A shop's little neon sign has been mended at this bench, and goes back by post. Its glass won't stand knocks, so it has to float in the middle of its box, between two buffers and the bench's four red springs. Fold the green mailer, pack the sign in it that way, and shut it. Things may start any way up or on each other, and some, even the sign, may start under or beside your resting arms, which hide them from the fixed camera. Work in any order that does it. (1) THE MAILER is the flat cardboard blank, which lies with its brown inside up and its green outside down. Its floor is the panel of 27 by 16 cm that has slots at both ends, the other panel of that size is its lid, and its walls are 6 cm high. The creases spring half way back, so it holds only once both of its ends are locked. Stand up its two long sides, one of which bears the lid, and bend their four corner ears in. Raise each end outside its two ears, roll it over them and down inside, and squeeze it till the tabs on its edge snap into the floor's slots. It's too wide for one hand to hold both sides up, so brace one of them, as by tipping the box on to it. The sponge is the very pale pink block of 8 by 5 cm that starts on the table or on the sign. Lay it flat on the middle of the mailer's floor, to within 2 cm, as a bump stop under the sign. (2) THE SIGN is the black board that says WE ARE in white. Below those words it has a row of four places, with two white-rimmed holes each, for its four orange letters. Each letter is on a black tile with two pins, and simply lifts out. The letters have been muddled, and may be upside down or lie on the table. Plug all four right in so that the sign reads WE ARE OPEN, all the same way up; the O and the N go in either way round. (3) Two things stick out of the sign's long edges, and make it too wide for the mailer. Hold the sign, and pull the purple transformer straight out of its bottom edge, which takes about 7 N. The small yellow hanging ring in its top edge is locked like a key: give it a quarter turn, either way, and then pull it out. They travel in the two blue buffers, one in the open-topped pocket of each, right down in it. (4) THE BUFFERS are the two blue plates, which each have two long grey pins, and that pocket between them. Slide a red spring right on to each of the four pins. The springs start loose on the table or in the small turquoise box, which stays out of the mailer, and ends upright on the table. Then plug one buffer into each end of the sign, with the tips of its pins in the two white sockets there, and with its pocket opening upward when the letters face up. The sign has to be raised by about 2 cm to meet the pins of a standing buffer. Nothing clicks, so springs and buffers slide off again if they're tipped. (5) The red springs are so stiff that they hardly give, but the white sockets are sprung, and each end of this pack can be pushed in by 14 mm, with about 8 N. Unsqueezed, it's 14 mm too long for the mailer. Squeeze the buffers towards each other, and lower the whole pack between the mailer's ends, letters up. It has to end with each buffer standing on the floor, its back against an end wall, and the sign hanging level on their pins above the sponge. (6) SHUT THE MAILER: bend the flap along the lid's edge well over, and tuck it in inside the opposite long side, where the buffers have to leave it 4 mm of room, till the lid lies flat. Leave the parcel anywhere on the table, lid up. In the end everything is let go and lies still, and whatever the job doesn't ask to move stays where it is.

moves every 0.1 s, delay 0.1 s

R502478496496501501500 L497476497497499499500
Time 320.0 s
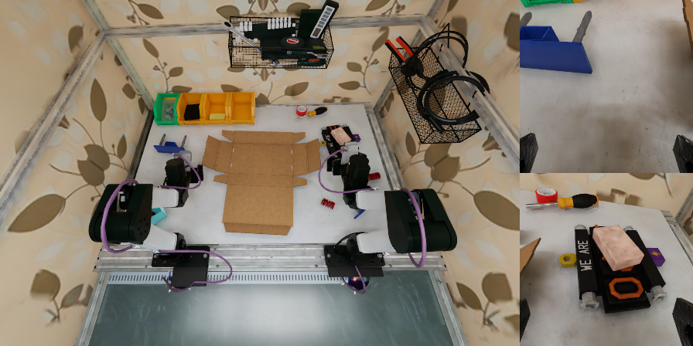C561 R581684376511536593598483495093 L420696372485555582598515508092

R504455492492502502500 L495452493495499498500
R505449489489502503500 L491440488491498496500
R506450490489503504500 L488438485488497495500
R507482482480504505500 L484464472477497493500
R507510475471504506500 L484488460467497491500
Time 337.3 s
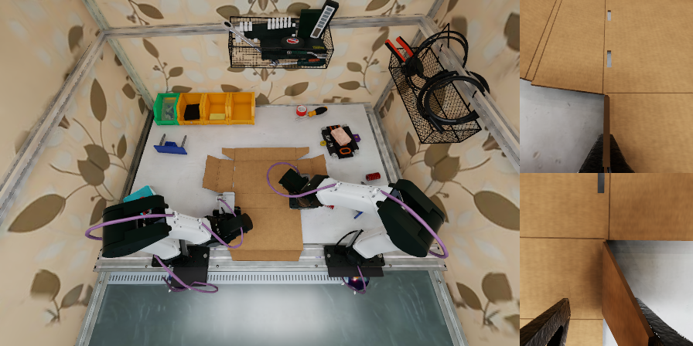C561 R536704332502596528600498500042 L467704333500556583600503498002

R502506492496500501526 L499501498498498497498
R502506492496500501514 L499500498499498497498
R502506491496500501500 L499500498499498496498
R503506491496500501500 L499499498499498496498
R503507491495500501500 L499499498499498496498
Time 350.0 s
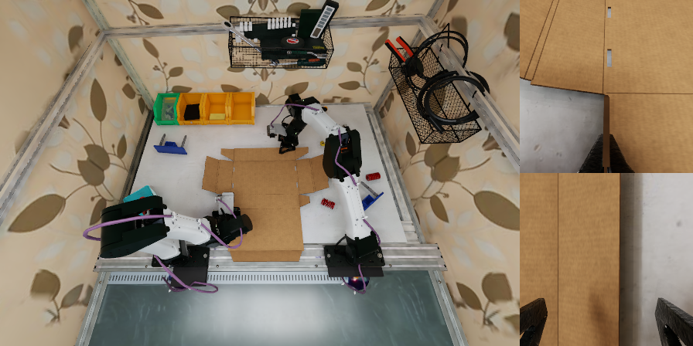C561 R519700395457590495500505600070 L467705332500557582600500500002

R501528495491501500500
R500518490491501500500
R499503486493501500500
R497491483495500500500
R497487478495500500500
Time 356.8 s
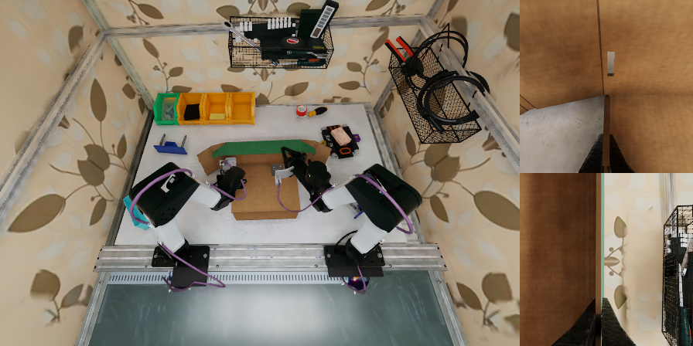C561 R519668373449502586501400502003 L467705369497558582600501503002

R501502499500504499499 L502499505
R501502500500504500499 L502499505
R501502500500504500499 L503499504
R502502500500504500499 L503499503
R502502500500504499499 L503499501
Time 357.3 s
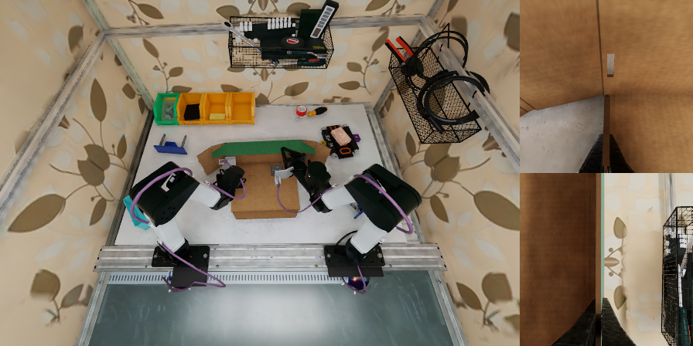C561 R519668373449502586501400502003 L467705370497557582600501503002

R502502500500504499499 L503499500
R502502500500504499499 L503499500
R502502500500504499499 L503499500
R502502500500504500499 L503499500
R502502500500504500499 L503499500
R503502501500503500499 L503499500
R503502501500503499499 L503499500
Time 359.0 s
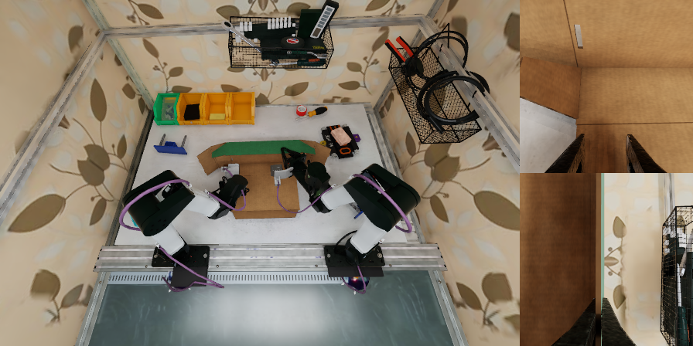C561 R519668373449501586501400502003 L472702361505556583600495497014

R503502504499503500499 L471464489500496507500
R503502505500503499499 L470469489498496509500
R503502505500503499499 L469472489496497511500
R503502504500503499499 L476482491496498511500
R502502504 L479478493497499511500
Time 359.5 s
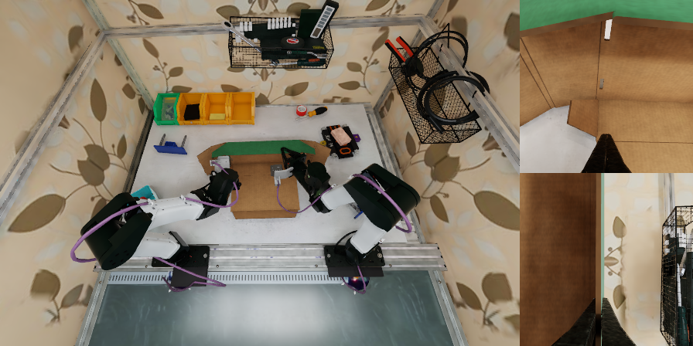C561 R519668373449501586501400502003 L467684360504550586600491501000

R502502504 L481477493497499511500
R503502505499503500499 L479469493497499510500
R504502505499503500499 L483474494498499508500
R503502505499503500499 L482473494498500508500
R503502504500503499499 L482477493496500510500
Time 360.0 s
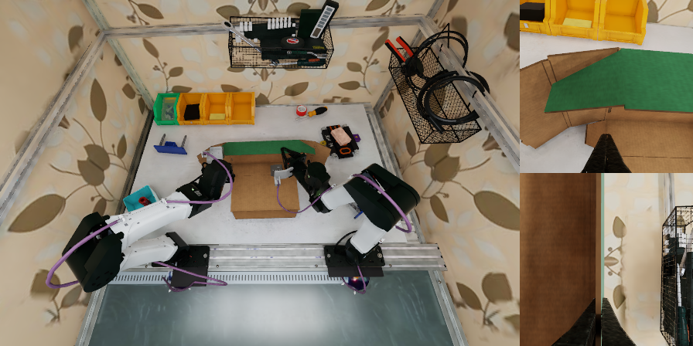C561 R519668373449501586501400501003 L463670361503547588600491502000

R502502504499503499499 L480471493496501510500
R503502504499503499499 L482473508497501508500
R503502504499503499499 L483483521497501508500
R503502505499503499499 L487499520495501508500
R503502505499503499499 L492514523494503508500
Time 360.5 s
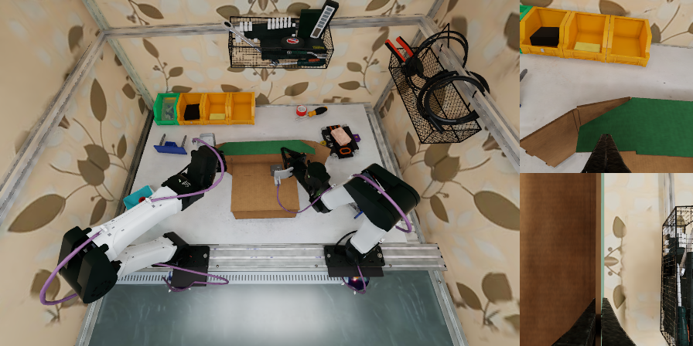C561 R519668373449501586501400501003 L458658366499546589600493504000

R503502505499503499499 L497517524496504506500
R503502504499503499499 L501525518498504505500
R503502504499503499499 L506532510500504504500
R502502504 L516536500501504503500
R503502504 L521542494501503503500
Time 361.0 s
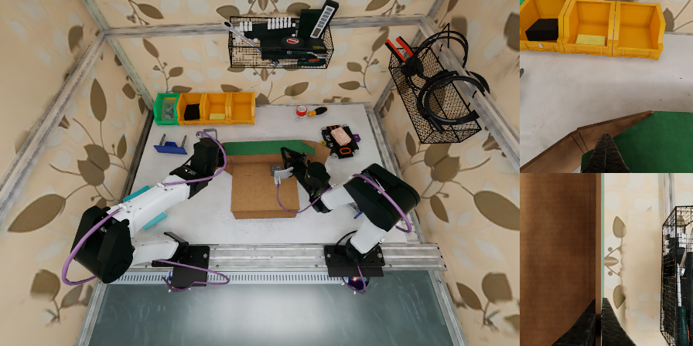C561 R519668373449501586501400501003 L456666374498550586600497503000

R503502504 L526540493500502503500
R503502505499503499499 L527535492
R503502504499503500499 L505523483505503501500
R502502504 L489519471508509500500
R501502504 L484519465506514502500
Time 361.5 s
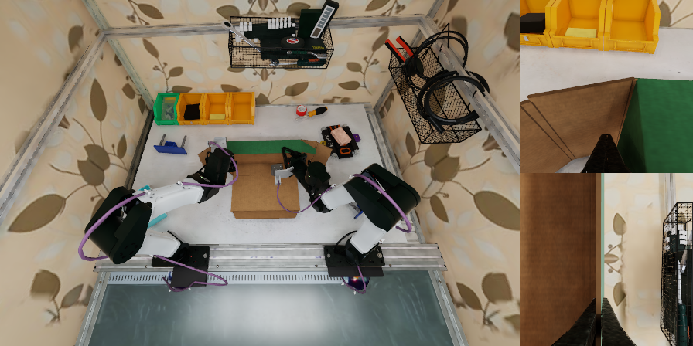C561 R519668373450501587501400502003 L462677373499547588600498502000

R501502504 L477505468511516501500
R501502503 L475491477515518500500
R501502503 L477493480513516501500
R501502504 L475497485509518503500
R501502503 L476498492506521503500
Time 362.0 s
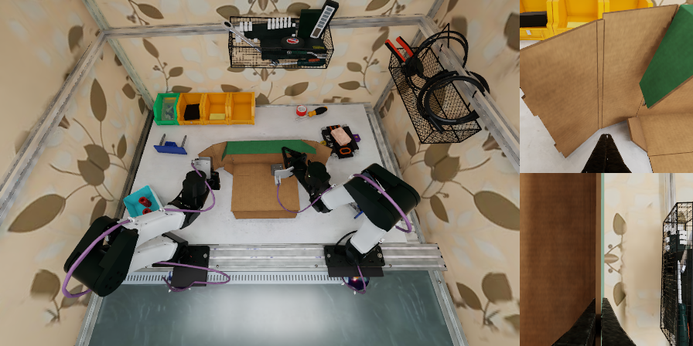C561 R519668373450501587501400502003 L451681362512538592599497488000

R501502503 L470504493504522504500
R501502503 L481508490502521505500
R501502503 L494509488501524504500
R501502504 L500509488500523504500
R501502504 L497510489499521503500
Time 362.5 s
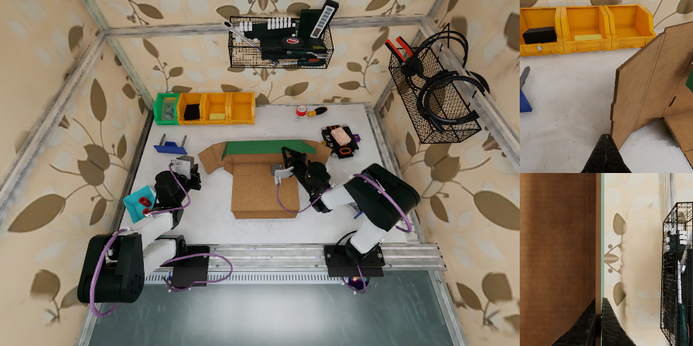C561 R519668373450501587501400502003 L436680363524533591597498475000

R501502503 L495510491499517503500
R501502503 L500506493500516502500
R501501503 L503503495500514502500
R501502503 L502501496500512502500
R501501503 L504501496500509502500
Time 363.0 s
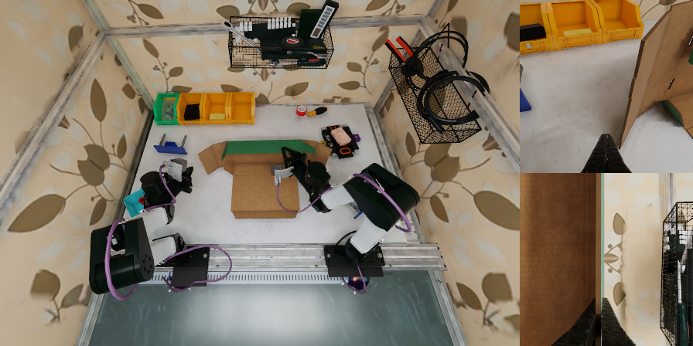C561 R519668373451501587501400501003 L431681361535534587593498463000

R501502503 L502505495498508501500
R501502503 L501508494497508501500
R501502503 L498509495497507501500
R501502503 L499508495497506501500
R501501503 L503507495497506500500
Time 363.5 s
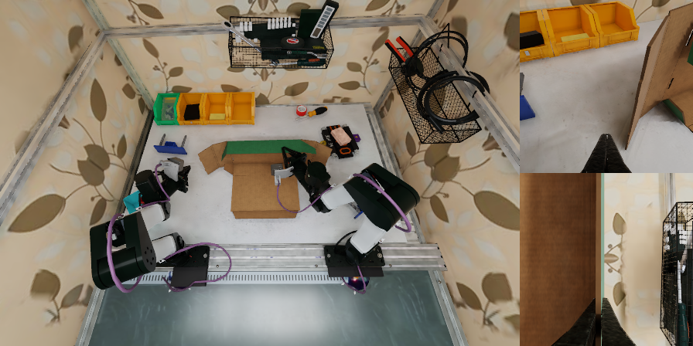C561 R519668373451501587501400501003 L429681362539532586591500459000

R501502502 L506507494497505500500
R501502502 L506506495497504500500
R501502502 L505507495497504500500
R501501502 L505507495497503500500
R501501502 L505507495497503500500
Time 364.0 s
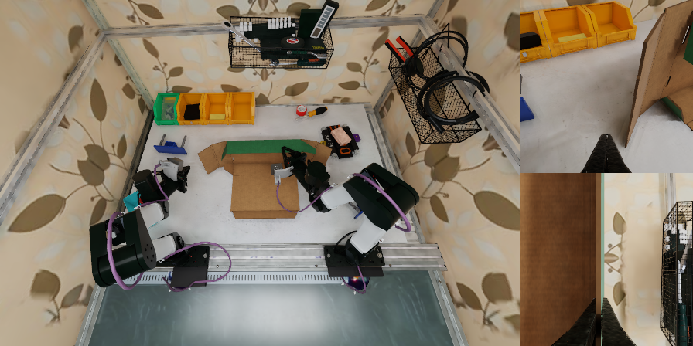C561 R519668374451501587501400501003 L429681362541532585590501457000

R501502501 L504507495497503500500
R501502501 L504507496497503500500
R501501501 L504507496497503500500
R501502501 L504507496497502499500
R501502501 L504506496497502500500
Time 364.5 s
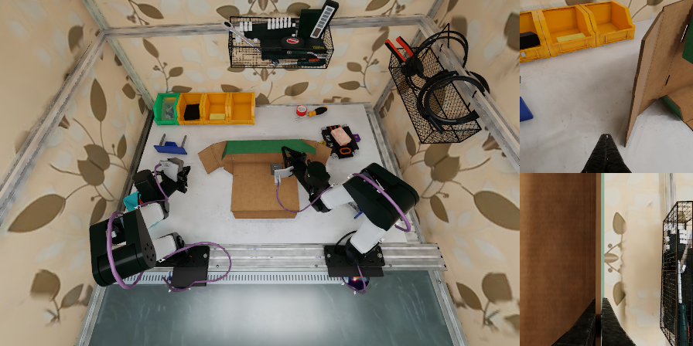C561 R519668374451501587501400501003 L429681361541532585590501456000

R501502501 L504505496497502500500
R501502501 L504505496497502500500
R501502501 L504505496497502500500
R501502501 L504505496497502500500
R501501501 L504505496497502500500
R501501501 L504504496498502500500
R501501501 L503503497
R501502501 L503502497
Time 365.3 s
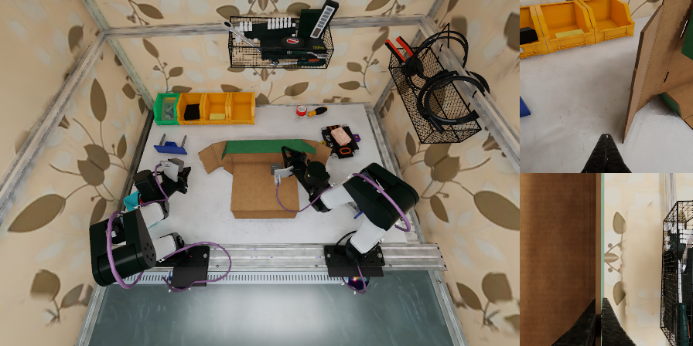C561 R519668374451501587501400501003 L429682361542534584590500456000

R501501501 L503502497
R501501501 L503502497
R501502500 L503502497
R501502500 L503502497
R501502500 L503502497
R501502500 L502501498
R501502500 L502500499
R501502500
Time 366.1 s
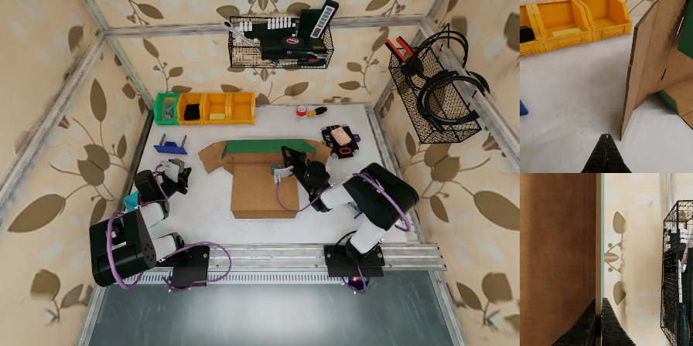C561 R519668374451501587501400502003 L430682361543535584589500455000

R501502500
L504499514500505500540
R501502500 L507499529499510500540
L510500541499514500538
L515500544500516500510
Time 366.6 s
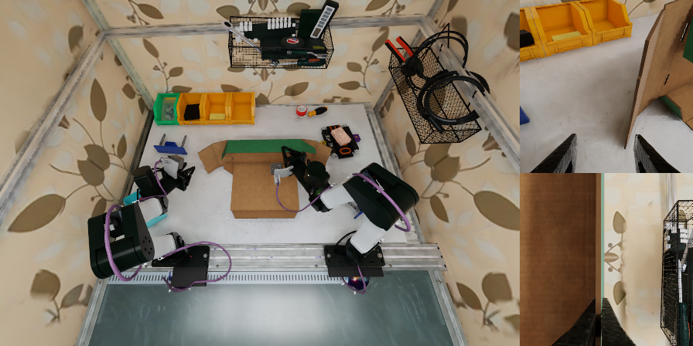C561 R519668374451501587501400502003 L429682366545535582588499452040

L521501540500517500506
L522500534500516500500
L531503526499515500500
L539506518498514500500
L542508512497513499500
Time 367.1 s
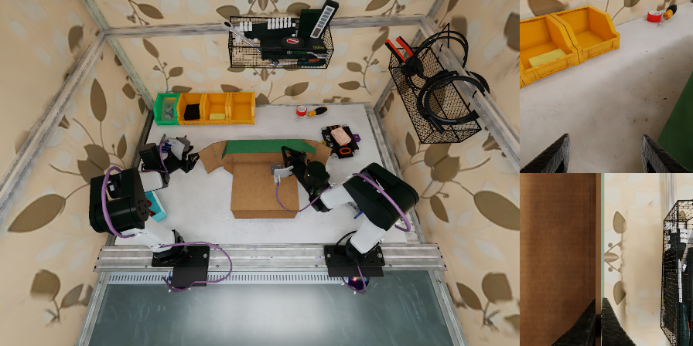C561 R519668374451501587501400502003 L435680382559534573577501437048

L545508509497516499500
L544508506497517499500
L539508490497519499500
L533508473497519499500
L521509458496517499500
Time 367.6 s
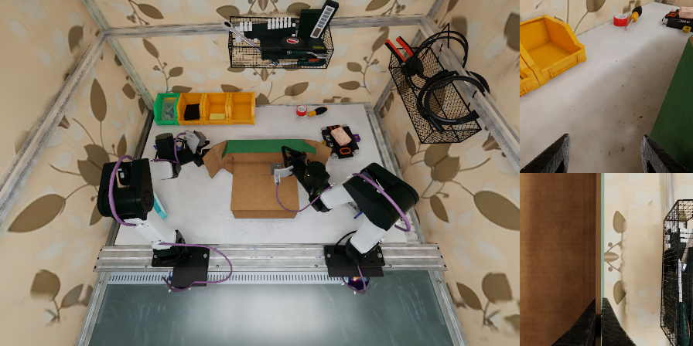C561 R519668374452501588501400502003 L450680385572534560564501423048

L513508451496516500500
L515506449497515499500
L519506451497515499500
L526508460496512497500
L530509469494509497500
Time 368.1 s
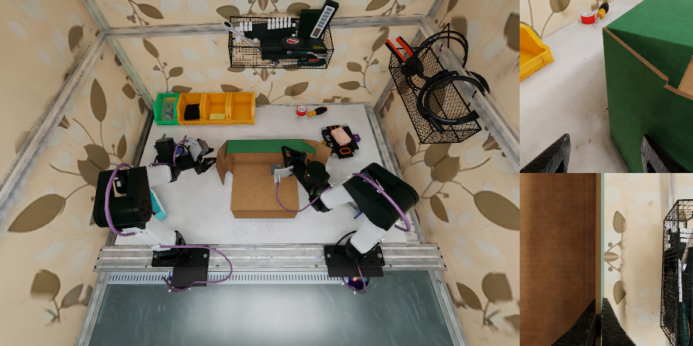C561 R519668374452501588501400502003 L454680374579536550552504415048

L530508477495506497500
L524505484496505497500
L518503490497502498500
L514502494
L514503494
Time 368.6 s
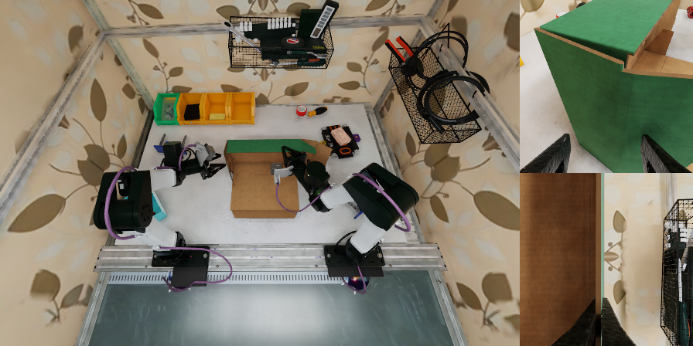C561 R520668374452501588501400502003 L462681369583535543545501411048

L514504494
L512504495
L512504495
L511504495
L509504495
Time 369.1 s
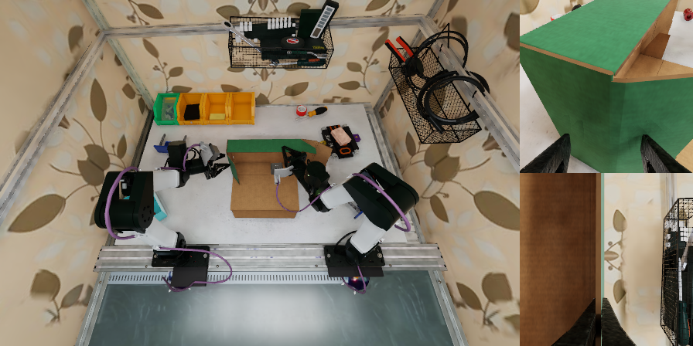C561 R520668374452501588501400502003 L466681368584535542545500410048

L506504496
L503504496
L502504496
L502504496
L502504496
L503504496
L502504496
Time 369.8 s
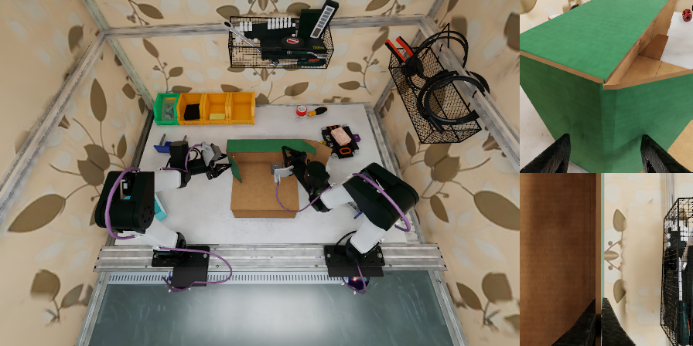C561 R520668374452501588501400502003 L467681368584535542545499410048

L502504497
L501502498
L501502498
L501502498
L501502498
L501502498
L501502498
L501502498
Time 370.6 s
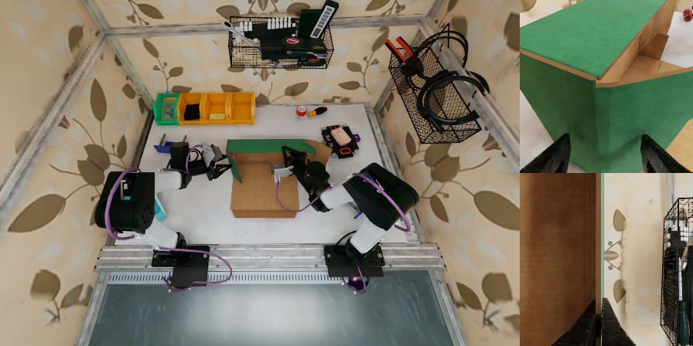C561 R520668374452501588501400502003 L467682368584535542545499411048

hold
hold
hold
hold
L502500501500492499500
L503500503500484499500
